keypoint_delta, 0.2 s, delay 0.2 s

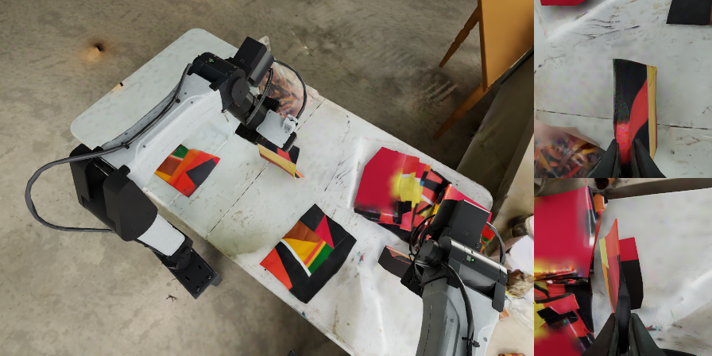R 328 594 66, 43 90 1, -59 29 -75, 9. L 21 559 374, 50 87 6, -54 36 -76, 9. Camera 787, 0 90 43, 100 0 0

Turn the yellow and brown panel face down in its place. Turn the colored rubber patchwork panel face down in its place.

R477517473509495507515495515 L476533463509496515502497508
